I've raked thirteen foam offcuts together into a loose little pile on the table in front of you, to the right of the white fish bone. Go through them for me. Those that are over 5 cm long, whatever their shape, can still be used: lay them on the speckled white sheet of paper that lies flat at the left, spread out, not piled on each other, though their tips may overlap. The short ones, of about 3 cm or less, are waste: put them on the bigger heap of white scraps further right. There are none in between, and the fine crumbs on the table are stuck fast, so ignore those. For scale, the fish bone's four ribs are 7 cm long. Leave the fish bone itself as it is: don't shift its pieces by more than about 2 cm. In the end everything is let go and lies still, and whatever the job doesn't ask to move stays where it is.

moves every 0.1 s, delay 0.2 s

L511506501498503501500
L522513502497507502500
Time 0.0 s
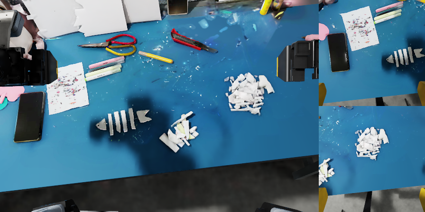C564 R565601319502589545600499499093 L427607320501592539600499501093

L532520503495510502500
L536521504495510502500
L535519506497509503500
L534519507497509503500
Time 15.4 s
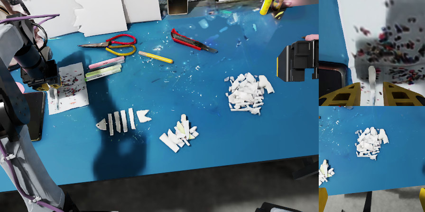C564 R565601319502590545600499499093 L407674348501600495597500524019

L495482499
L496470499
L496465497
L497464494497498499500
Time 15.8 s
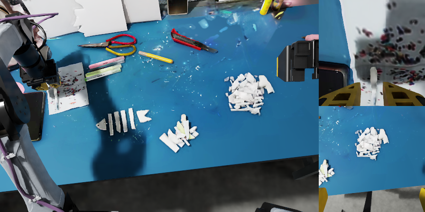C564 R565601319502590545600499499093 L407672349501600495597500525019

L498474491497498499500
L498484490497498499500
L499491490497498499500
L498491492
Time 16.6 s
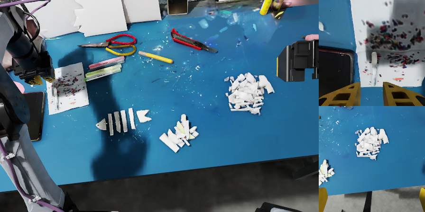C564 R565601319502590545600499499093 L407664348502600492597500526019

L500495501
L500497501
hold
hold
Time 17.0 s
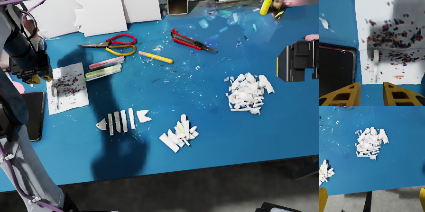C564 R565601319502590545600499499093 L406662348502600492596500527019

hold
L512500497500501500500
L525500494
L537501489500502500500
L545503489500503500500
L548506492501504501500
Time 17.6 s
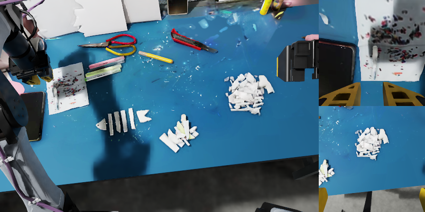C564 R565601319502590545600499499093 L408660346502600492596500528019

L546508495502503501500
L544509494502502501506
L543508494503501501506
L543507494503501501500
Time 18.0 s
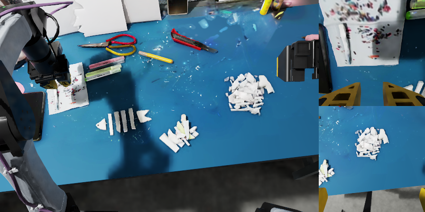C564 R565601319502590545600499499093 L423659341502600491597501523020

L543507494
L543507494502501500500
L543509492502501500500
L544509491
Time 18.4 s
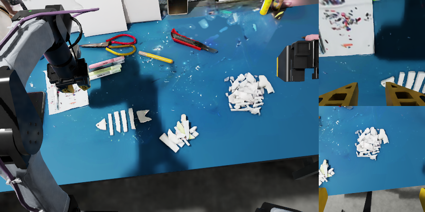C564 R565601319502590545600499499093 L436659338501600492598501521024

L544508491502501500500
L545508491502501500500
L544508491
L544509490501501500500
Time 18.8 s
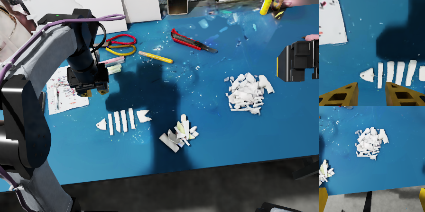C564 R565601319502590545600499499093 L448659334500600492598501518024

L544509490
L544509489501501500500
L544509488
L544508488501501500500
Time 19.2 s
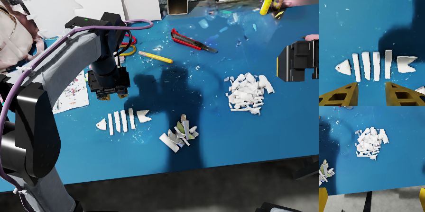C564 R565601319502590545600499499093 L463658331500600493599501515024

L544508488
L544508489501501500500
L545508491
L546508493
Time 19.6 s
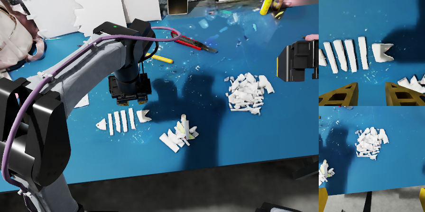C564 R565601319502590545600499499093 L476658326499600493599502513024

L546511492500500500500
L545516489498501502500
L544520487496501503500
L540521487496501503500
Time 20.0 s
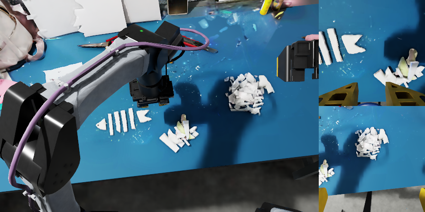C564 R565601319502590545600499499093 L490655323502600498599498511024

L536521487496500504500
L529522487495500504500
L525523489496500505500
L520525489496501505500
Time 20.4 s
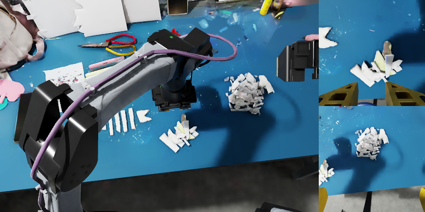C564 R565601319502590545600499499093 L503656320503600498600497509024

L517526490496501505500
L513527492496501505500
L511527493496501505500
L508528494496501505500
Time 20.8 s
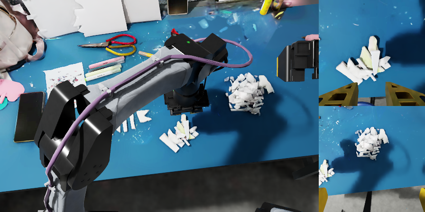C564 R565601319502590545600499499093 L509658318503600498600497509024

L508528495497501504500
L506528496497502504500
L506529496498502504500
L505531497498502504500
